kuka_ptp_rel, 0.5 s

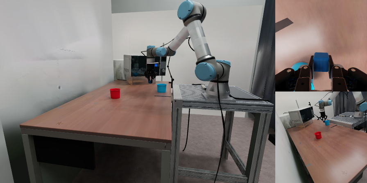R joints -43 -66 107 -131 -90 70, 508 -294 113, 0 0 -100, 91 -41 0, 26. Camera 335 1171 356, 19 -96 -23, -98 -20 0

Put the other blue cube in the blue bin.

PTP_REL {A1 -10.50, A2 -3.57, A3 6.08, A4 -2.48, A5 0.01, A6 -10.48}
GRIP(0.2)
